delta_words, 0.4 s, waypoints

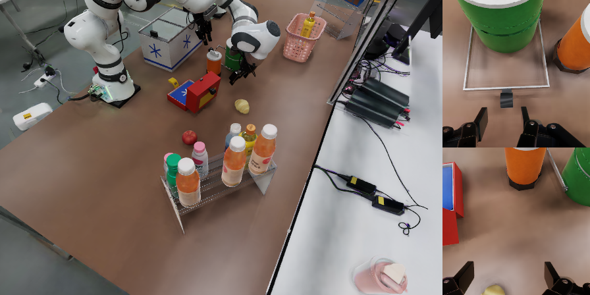R 123 774 984, -27 92 28, 74 2 67, 87. L -37 779 1331, 32 94 -15, -43 0 -90, 46. Camera 877, 4 81 59, 100 -5 0

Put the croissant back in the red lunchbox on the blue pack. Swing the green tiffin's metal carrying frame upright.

R right 13 down 9 near 59 tipnear 12 cw 5 tipright 10 open 1 L right 1 near 3 tipaway 0 close 1
